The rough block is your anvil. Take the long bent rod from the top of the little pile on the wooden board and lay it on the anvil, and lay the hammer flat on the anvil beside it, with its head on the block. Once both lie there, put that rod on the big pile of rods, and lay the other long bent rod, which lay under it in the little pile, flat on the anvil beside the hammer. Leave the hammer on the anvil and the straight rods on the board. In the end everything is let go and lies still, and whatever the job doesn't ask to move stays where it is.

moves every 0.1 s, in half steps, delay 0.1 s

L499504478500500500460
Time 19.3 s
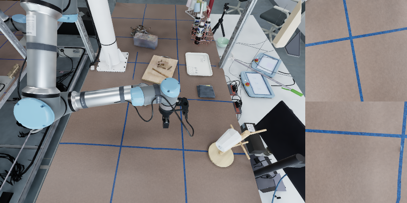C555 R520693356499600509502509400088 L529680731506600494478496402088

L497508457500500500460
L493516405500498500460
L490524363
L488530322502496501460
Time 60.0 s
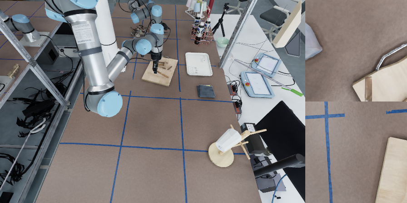C555 R507699456500600500512500599038 L504715556500600500562500422008

L411440719500626500492
L420456698500614500492
L426470679500602500492
L447480625500574500492
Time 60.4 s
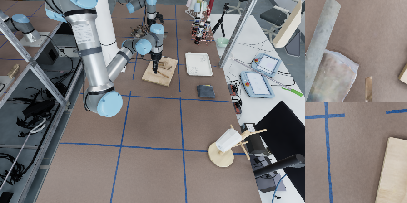C555 R507699456500600500512500599038 L494709581500600500516500401009

L465488579500548500492
L482492542498526499492
L489494519498512499492
L494494508
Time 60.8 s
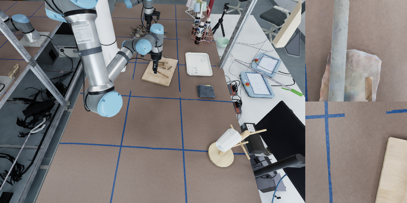C555 R507699456500600500512500599038 L489707593500600500491500400009

L497496503
hold
hold
hold
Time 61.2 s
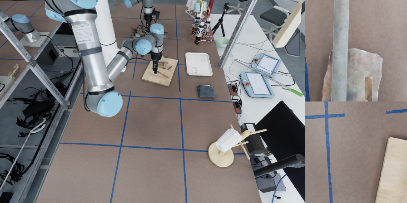C555 R507699456500600500512500599038 L488707594500600500489500401009

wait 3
L501532498
L503566499
L502586501
L501598503
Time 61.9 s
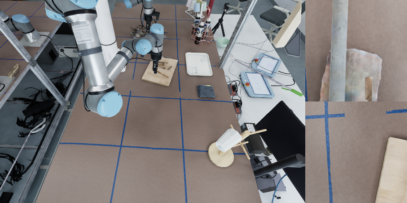C555 R507699456500600500512500599038 L488709594500600500490500401009

L499584502
L499570502
L499548502502500501514
L499530502502500501513
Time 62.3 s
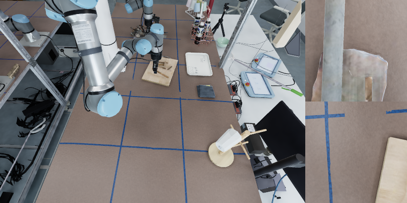C555 R507699456500600500512500599038 L488719594500600500490500401009

L498518504502500501513
L499510502500500500513
L499504502500502500508
hold
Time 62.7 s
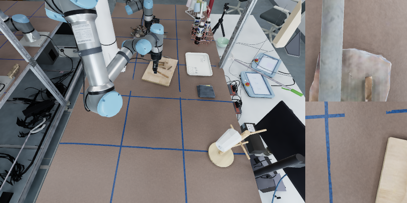C555 R507699456500600500512500599038 L488722594500600500490500401022

hold
hold
hold
hold
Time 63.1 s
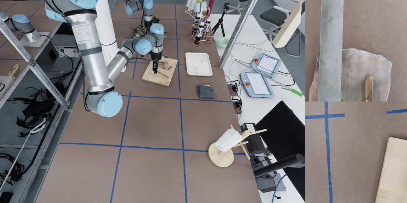C555 R507699456500600500512500599038 L488723594500600500489500401022

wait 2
L501474498
L501448498
L498414499
L496386498
L479364502
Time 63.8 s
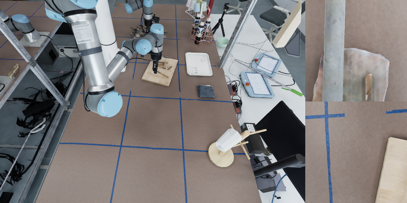C555 R507699456500600500512500599038 L488717594500600500489500401022

L463350504
L456358505
L452370505
L463408504
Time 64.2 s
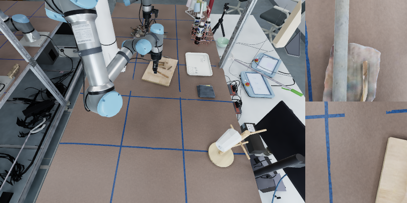C555 R507699456500600500512500599038 L485701594500600500489500401022

L475440502
L487468501
L494484499
L498492499
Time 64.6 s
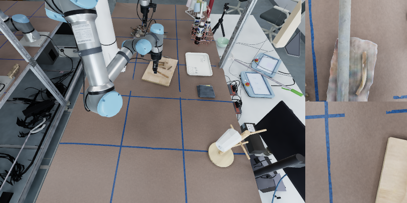C555 R507699456500600500512500599038 L481692595500600500489500401022

L498496499
hold
hold
hold
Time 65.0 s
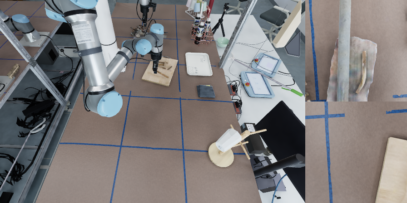C555 R507699456500600500512500599038 L481691595500600500489500401022

hold
hold
hold
hold
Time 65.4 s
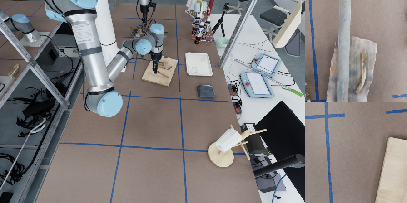C555 R507699456500600500512500599038 L481691595500600500489500401022

hold
hold
hold
hold
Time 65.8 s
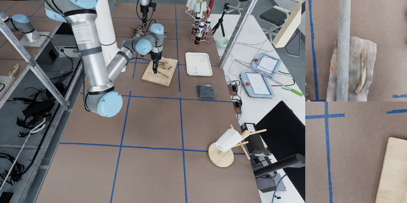C555 R507699456500600500512500599038 L481691595500600500489500401022

hold
hold
hold
hold
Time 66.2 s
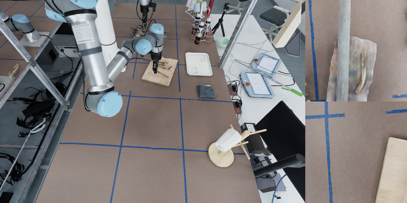C555 R507699456500600500512500599038 L481691595500600500489500401022

done
